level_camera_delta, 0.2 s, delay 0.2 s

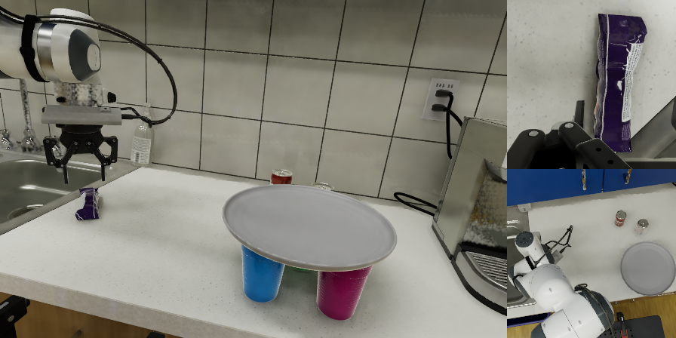R -364 260 642, 0 100 0, -88 0 -48, 70. Camera 333, 3 30 96, 100 -9 0

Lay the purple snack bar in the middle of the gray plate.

R500549499500500500499
